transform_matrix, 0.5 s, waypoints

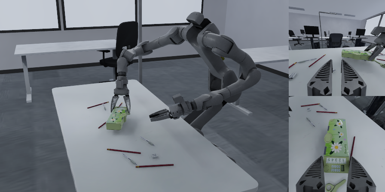R 499 -105 65, 19 41 -89, 89 -46 -2, 109. L 384 185 123, 94 -22 -26, -22 -98 2, 37. Camera 995 1677 850, -33 -88 -34, -94 35 0
right matrix: 0.417 0.888 0.194 0.499 0.789 -0.460 0.408 -0.105 0.451 -0.017 -0.892 0.065; gripper: 0.109
left matrix: 0.258 -0.217 0.942 0.384 -0.033 -0.976 -0.216 0.185 0.966 0.025 -0.258 0.123; gripper: 0.037

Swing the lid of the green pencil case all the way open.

right matrix: 0.222 0.968 0.119 0.470 0.854 -0.252 0.456 -0.027 0.471 0.000 -0.882 0.046; gripper: 0.068
left matrix: 0.178 -0.346 0.921 0.417 -0.061 -0.938 -0.340 0.141 0.982 0.004 -0.188 0.064; gripper: 0.000
